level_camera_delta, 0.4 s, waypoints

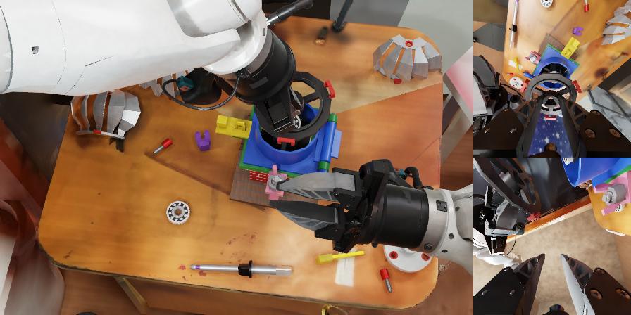R 58 719 252, -98 -17 13, -21 91 -36, 30. L 64 705 374, 38 92 11, -33 2 94, 27. Camera 924, 0 92 39, 100 0 0

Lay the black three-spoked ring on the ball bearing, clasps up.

R500500500500500500501 L500514503499500505473
